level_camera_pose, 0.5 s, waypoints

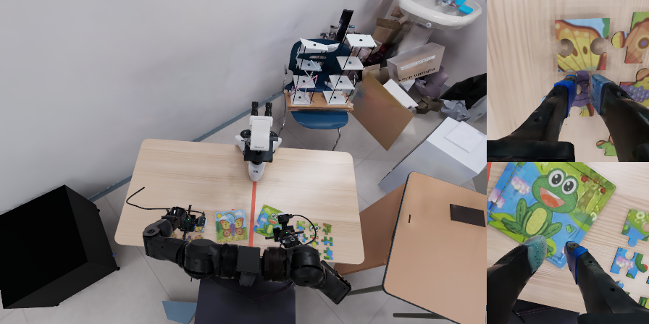R 178 1224 286, -7 87 49, 99 -1 17, 20. L -236 1300 311, 19 98 -2, -8 -1 -100, 11. Camera 1319, 1 89 46, 100 -1 0
R544806322493587549599499517020 L441825328519598498492499400011

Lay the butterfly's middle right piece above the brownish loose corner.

R544806321492586550599499516021 L442825328521598498491500400005
